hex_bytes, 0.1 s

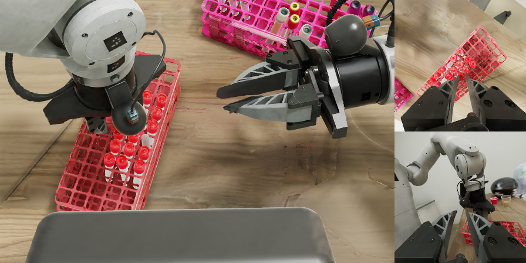R 44 600 334, -97 -1 -23, -22 29 93, 26. L -94 742 371, 0 100 0, -86 0 -51, 20. Camera 842, 1 90 44, 100 -1 0

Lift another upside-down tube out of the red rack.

800800800800800800B038257DD7E9800800800C2F
